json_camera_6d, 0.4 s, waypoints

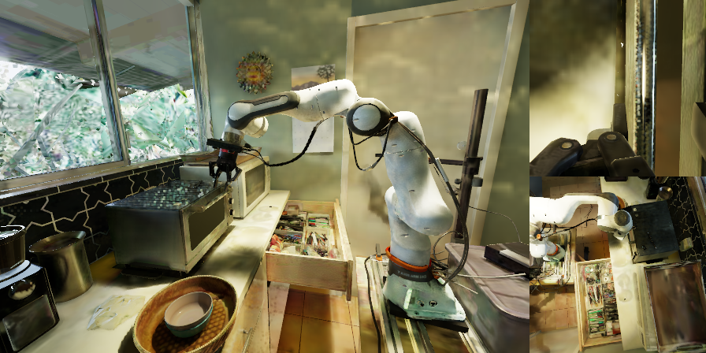R -179 42 860, -23 97 -2, -96 -22 16, 43. Camera 495, -4 -98 -21
{"arm": {"position": [-0.179, 0.042, 0.860], "rotation": [-0.150, -0.061, -0.987, -0.962, -0.223, 0.160], "gripper": 0.043}}

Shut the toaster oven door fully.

{"arm": {"position": [-0.136, 0.000, 0.849], "rotation": [-0.178, -0.043, -0.983, -0.967, -0.179, 0.183], "gripper": 0.044}}
